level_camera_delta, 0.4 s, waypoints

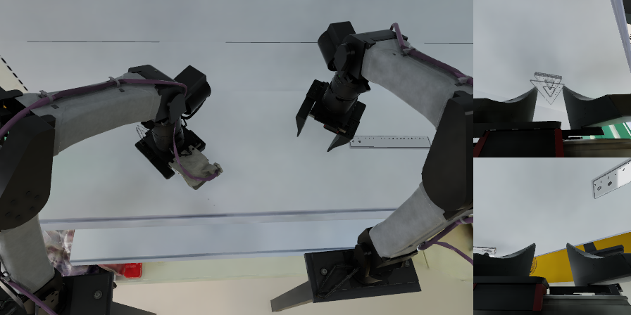R 211 626 381, -2 100 7, 88 5 -46, 71. L -128 670 362, 0 100 0, -70 0 -71, 56. Camera 713, 5 89 46, 100 -5 0

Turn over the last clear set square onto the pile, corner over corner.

R500500500500500500501 L499500503500501500495
